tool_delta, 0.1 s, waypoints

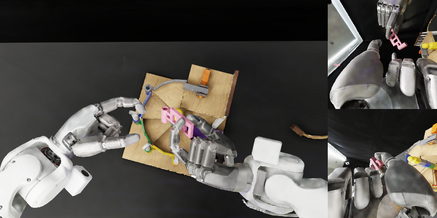R 37 670 118, -45 -18 88, 76 44 48, 4, tips -43 -88 190, -41 -98 190, -26 -77 96, -8 -80 90, 10 -86 79. L -51 682 106, 99 -12 -9, 14 53 83, 55, tips -53 64 197, -52 129 197, -25 79 99, -6 81 93, 14 87 84. Camera 1030, 0 98 20, 100 0 0

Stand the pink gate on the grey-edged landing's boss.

R496507496492494515496t500500500i500500500r500500500l500500500 L500500500500500500503t500501500i500500500m500500500
